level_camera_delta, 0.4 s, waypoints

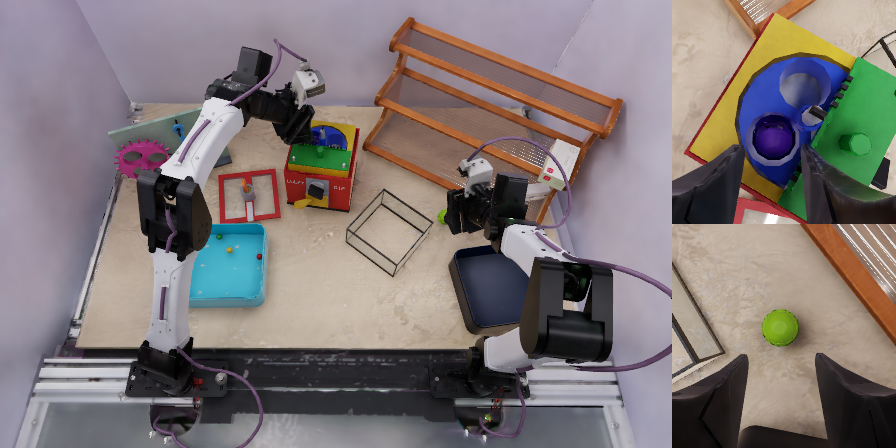R 301 885 519, -28 65 71, 93 1 36, 51. L -49 774 670, 76 58 29, 36 -1 -93, 43. Camera 963, 2 88 48, 100 -2 0

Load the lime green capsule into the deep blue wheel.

R496516510500501500501 L494474498501500500499
